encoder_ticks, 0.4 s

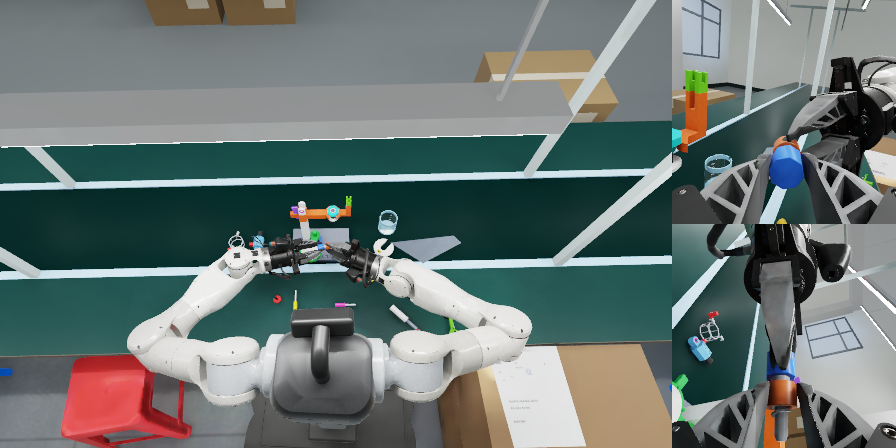R joints -51 -24 20 -117 -19 -12 -8, 404 -13 293, 46 88 -10, 28 -4 96, 22. L joints 57 -29 -35 -105 -64 -2 -37, 401 23 294, 24 -97 -8, -96 -25 15, 22. Camera -152 -30 1395, 50 0 -86, -2 -100 -1
1473,1771,2277,717,1829,1911,1961,22,2701,1718,1645,855,1316,2029,1622,22

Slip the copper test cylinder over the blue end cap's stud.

1473,1767,2275,717,1826,1911,1961,35,2701,1718,1645,855,1316,2029,1622,0
